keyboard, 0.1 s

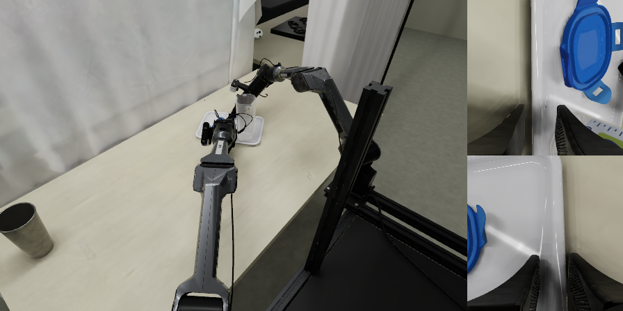R 2 699 1057, -59 81 -3, 18 18 97, 22. L -17 693 868, 6 74 67, 16 -67 72, 21. Camera 715, 0 67 75, 100 0 0

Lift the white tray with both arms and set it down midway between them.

R> r1 x1 L> x1
